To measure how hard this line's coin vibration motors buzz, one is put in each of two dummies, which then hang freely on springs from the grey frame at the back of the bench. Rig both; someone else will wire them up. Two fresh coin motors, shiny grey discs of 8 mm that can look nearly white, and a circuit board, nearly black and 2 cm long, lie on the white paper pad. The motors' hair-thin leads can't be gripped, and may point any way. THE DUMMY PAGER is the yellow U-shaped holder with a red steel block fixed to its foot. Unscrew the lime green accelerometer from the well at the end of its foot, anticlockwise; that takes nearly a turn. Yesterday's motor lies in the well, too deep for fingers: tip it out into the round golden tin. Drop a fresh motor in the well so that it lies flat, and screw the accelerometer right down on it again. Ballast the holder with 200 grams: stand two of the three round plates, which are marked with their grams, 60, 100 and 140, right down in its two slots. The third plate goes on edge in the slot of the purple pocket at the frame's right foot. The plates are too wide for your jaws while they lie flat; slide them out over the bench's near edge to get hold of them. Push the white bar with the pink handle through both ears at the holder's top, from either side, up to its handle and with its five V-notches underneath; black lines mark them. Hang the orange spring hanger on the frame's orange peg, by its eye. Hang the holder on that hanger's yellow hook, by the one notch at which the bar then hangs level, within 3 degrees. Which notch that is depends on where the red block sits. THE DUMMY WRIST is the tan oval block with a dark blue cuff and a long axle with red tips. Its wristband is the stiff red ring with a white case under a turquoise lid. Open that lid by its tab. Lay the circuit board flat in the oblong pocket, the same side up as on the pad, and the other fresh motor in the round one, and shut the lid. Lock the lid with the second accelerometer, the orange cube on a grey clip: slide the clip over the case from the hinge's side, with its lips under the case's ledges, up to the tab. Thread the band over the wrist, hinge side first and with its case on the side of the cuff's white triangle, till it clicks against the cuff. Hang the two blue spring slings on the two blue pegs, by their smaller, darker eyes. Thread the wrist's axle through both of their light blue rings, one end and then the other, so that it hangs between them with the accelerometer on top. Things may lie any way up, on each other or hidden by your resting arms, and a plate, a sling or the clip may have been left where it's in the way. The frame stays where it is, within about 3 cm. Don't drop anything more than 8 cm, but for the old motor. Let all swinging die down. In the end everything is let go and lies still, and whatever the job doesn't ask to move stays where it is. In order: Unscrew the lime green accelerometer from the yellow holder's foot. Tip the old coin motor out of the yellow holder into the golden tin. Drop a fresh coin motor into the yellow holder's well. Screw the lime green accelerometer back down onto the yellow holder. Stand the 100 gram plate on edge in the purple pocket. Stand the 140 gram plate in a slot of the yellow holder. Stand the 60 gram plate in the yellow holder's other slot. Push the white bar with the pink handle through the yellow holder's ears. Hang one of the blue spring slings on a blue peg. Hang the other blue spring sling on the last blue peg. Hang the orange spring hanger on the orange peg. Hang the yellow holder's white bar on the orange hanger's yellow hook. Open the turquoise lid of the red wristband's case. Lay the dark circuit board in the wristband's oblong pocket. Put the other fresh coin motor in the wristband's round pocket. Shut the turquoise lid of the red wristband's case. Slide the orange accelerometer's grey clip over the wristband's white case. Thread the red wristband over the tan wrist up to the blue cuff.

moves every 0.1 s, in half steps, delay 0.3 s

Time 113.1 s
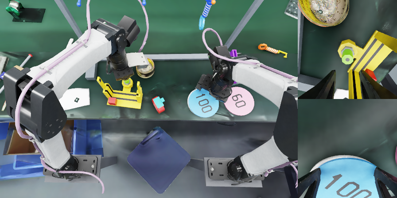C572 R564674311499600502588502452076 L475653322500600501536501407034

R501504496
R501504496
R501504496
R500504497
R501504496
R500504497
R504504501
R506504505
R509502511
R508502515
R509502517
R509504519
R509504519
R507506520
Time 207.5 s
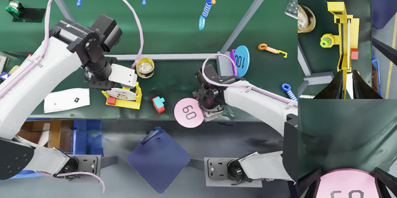C572 R557676295503600505536503407075 L469634305507600501487502401013

R498498493
R501498493
R503498494
R504498498
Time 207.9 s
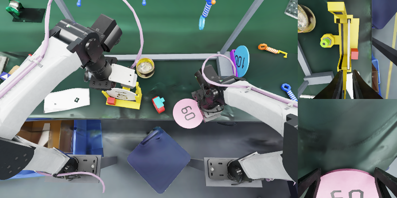C572 R556676294501600504536503407075 L469634305507600501487502401013

R506498500
R506498500
R506498500
R504498501
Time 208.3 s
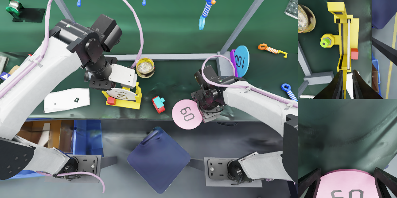C572 R555676294499600502536502407075 L469634305507600501487502401013

R503498503
R503498503
R503498506
R503498506
R507496507 L501496490504502498523
R513492509 L502494477508502497523
R517490511 L506490449522506493513
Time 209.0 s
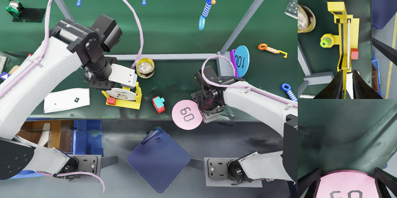C572 R555676293500600502536501407075 L469634305507600501487502401013

R522488515 L514484429536508490500
R518490516 L534494412552512485500
R513490515 L549502414561512480500
R506480514 L568528426566508479500
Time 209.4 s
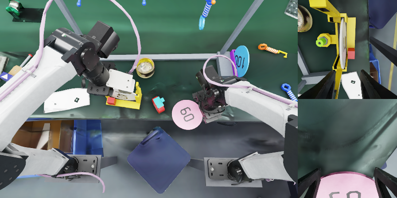C572 R557676293501600501536501407075 L468635298509600505485506401035

R502468515 L584540441568504476500
R504444517 L603554461568498473500
R505428521504500501500 L613556474569494469500
R536416522504514501500 L627554489568490464500
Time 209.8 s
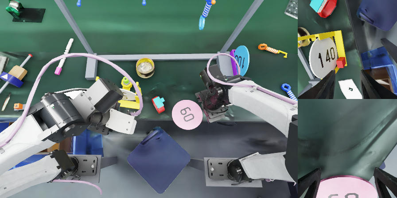C572 R560675293501600500536500407075 L474638277518594528471532410036

R566414520503528500500 L636552494566490460500
R590420517500538500500 L643548501562490456500
R593424514499538499500 L647544499559492454500
R577436514499532499500 L649536500555494452500
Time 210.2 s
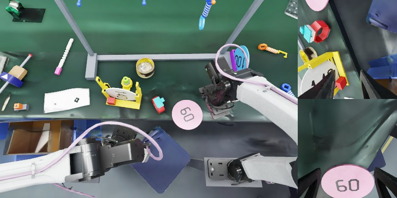C572 R562665295500600503531502405075 L487654266525582551463557427036

R566446511499526499500 L647532499552498452500
R544460508500516500500 L646522501548500454500
R530468509500512500500 L649512500543502456500
R516478509 L630496506536500460500
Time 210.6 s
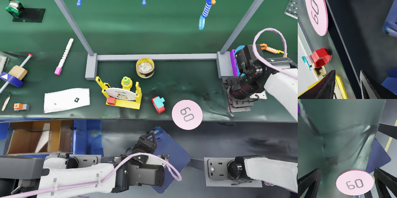C572 R577654298501600502509502400075 L504670263533565568464576445036

R508482512 L605488512528500466500
R503488514 L572478522521498474500
R503490514506500500500 L551476530515496481500
R504490517507500501500 L534480528511496485500
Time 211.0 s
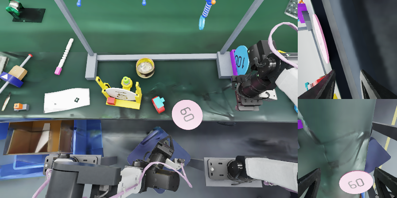C572 R581651297502600500502499400075 L523679263542548577471588461036

R504490517507500501500 L524484527508494491500
R504490517507498501500 L518492516507496493500
R501492514 L513496509505496494500
R499496510 L509498505505498494500
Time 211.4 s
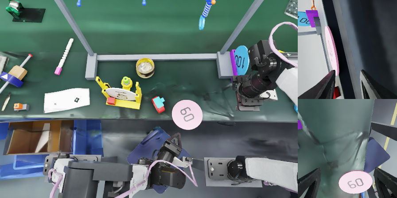C572 R581651297502600499502499400075 L530677266546541579477591466036

R499500507 L509500505503496494500
R499500504 L509500505503496494500
L506500505503496494500
L504500504503496494500
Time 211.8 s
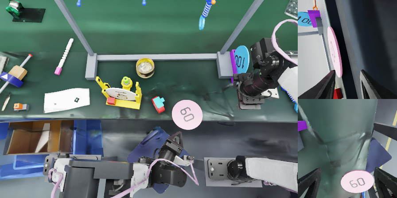C572 R582649298502600501503501400075 L531676267547540579478592467036

L502496504503496494500
L503494503
L503496503
hold
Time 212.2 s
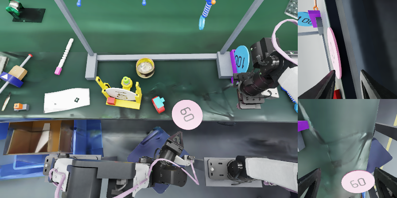C572 R582649299502600502503502400075 L531677267547539580479592467036

hold
hold
hold
hold
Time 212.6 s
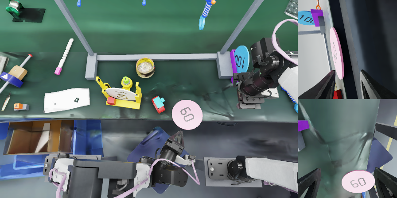C572 R582649299501600502503502400075 L532676267546537580481593468036

L504504501503502500500
L510504504507502495500
L518504516507502495500
L524496524506502497500
L530488533
L533486533
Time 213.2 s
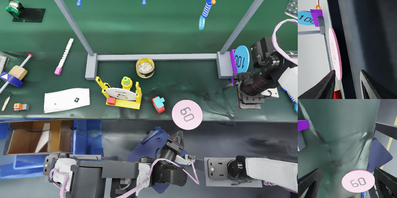C572 R582649299501600502503502400075 L532678268547536581482593469036

L531492528500506500500
L528496523499508501500
L522486512499508501500
L518472501499510501500
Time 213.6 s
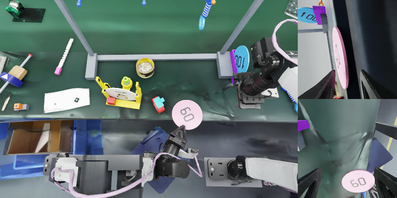C572 R582649299501600502503502400075 L535676274545533583485594471036

L514462494499510501500
L512448492499508501500
L511438494499508499500
L510440495499506499500
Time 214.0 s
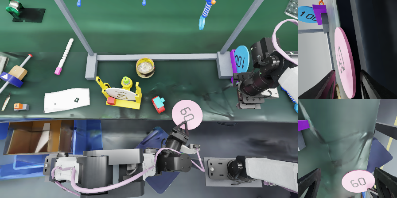C572 R582649299501600502503502400075 L537676277545533583484594471036

L507454495499506501500
L504468496497506503500
L505476494497506503500
L507478495499506501500
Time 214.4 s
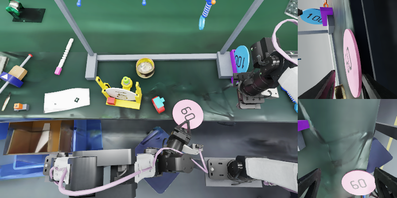C572 R582649299501600502503502400075 L538669277546532583485595471036

L508476494499506499500
L510476492499506499500
L510474492500506497500
L508478494500506497500
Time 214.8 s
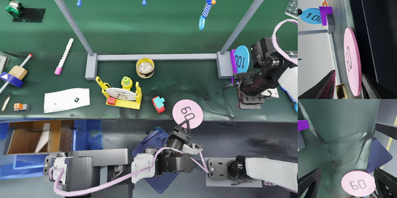C572 R582649299501600502503502400075 L537669277545534583482594471036

L507486495
L503496497
hold
hold
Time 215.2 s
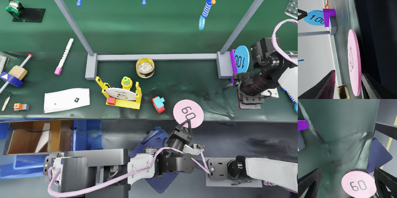C572 R582649299501600502503502400075 L538666277547533582483594471036

L499502499500500500464
L497502500500500500464
L497502500500498500484
hold
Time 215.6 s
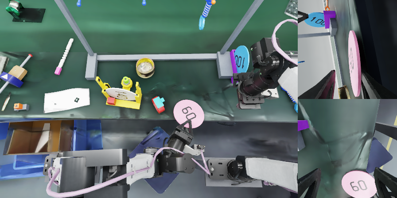C572 R582649299501600502503502400075 L539665277548534581482594471025

hold
hold
hold
hold
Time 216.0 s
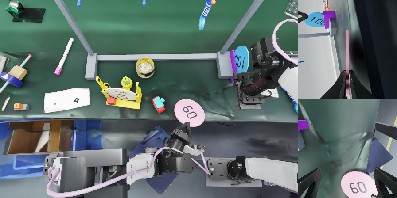C572 R582649299501600502503502400075 L539666277548534581482594471004

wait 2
L497488503
L499474504497498500496
L496450507496500502496
L495426509494500500496
L484418521493500496496
L473424530491500495496
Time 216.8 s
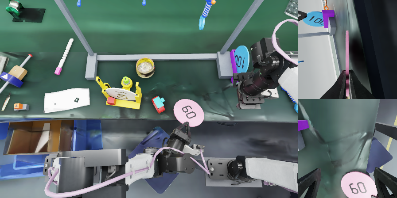C572 R582649299501600502503502400075 L538665277547535581481594471004

L458436540488500495496
L445446545487502496496
L438446549487504496496
L437440554486506495496
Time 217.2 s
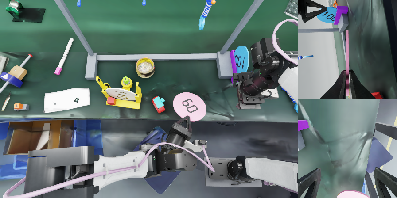C572 R582649299501600502503502400075 L535650280547534582487594469004

L436438555484506496496
L437442557483508501496
L445458548482510508496
L455474537482512514496
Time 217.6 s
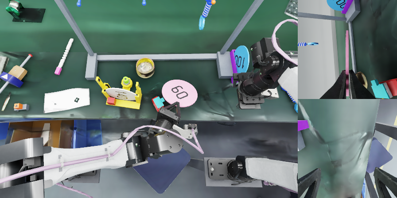C572 R582649299501600502503502400075 L524637291546536582493593463004

L469482528481514515496
L476480524482514514496
L477478522482514511496
L478478521482512511496
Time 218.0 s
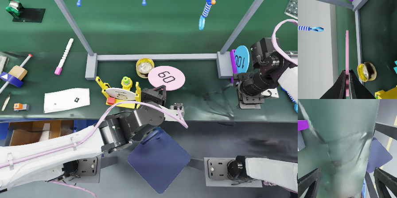C572 R582649299501600502503502400075 L512629301543542580495590456004

L478480518482512511496
L479482516481512512496
L478486512479510511496
L478488512478510512496
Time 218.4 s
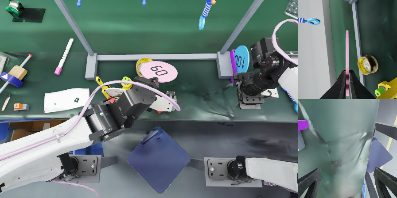C572 R582649299501600502503502400075 L506626307541551576490585449004

L475492510475510512496
L475494510472508513496
L473504508468508514496
L473514505467508516496
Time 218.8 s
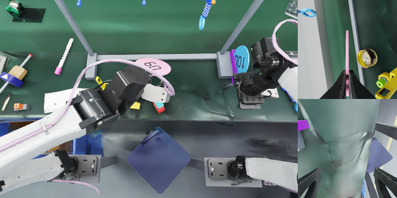C572 R582649299501600502503502400075 L501623311538559571486579441004

L473526500463508517496
L471528496460508517496
L474528493460508515496
L476526491461506513496
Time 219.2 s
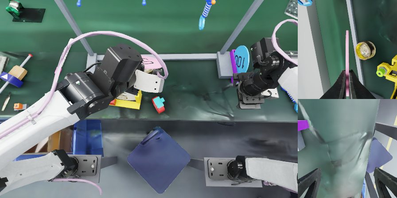C572 R582649299501600502503502400075 L494620315533569565485572432004

L478528485461506510496
L479528484461506510496
L482528481462506509496
L484526482465506509496
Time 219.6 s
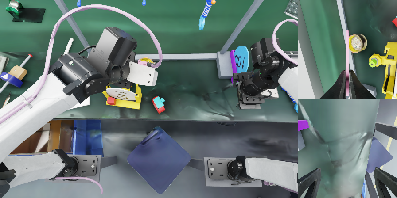C572 R582649299501600502503502400075 L489621316527580553482559421004

L488524481468506506496
L489522482469506504496
L489522482472506504496
L491520483473506503496
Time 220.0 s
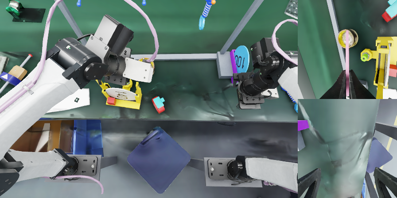C572 R582649299501600502503502400075 L485623316523588542482546413004

L494520483473506503496
L495518485475506501496
L498518485476506500496
L496518483476506500496
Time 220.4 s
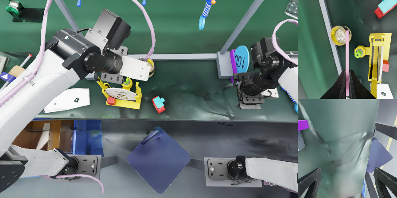C572 R582649299501600502503502400075 L482625315520592534482537409004

L496518483476504500496
L498516485476504500496
L496518483476504500496
L496518483476504500496
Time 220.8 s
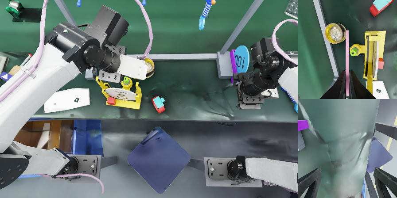C572 R582649299501600502503502400075 L480626315518594528483531406004

L496518483476504500496
L496516483476504500496
L496516483477504498496
L496516480476504500496
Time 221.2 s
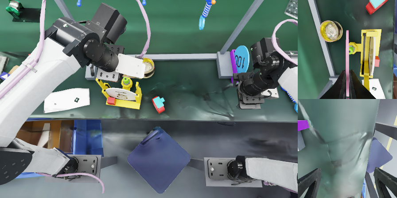C572 R582649299501600502503502400075 L478627314516596522484525404004

L496518480474504498496
L496518480474504498496
L496518480474504498496
L496518478474504498496
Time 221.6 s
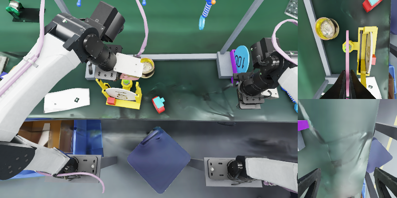C572 R582649299501600502503502400075 L476628314515597517485519403004

L496516478473504497496
L496516478473502497496
L496516478473502497496
L499516477476504497496
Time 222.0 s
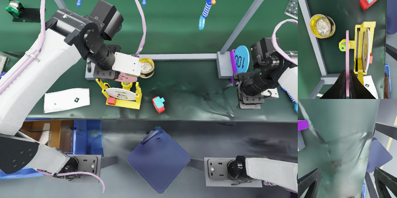C572 R582649299501600502503502400075 L474629313514598511487513402004

L502512477479504497496
L505510480483506495496
L508508483483506495496
L506508484486506495496
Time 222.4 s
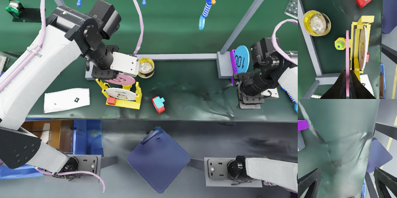C572 R582649299501600502503502400075 L472630312513599506488507401004

L506508484486504495496
L505508486487504496496
L504506490491504498496
L503502494
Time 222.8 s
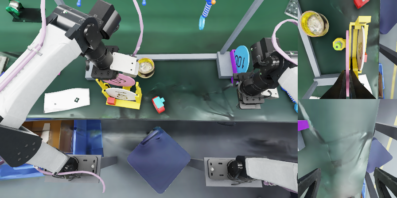C572 R582649299501600502503502400075 L473630312514599503488505401004

hold
hold
hold
hold
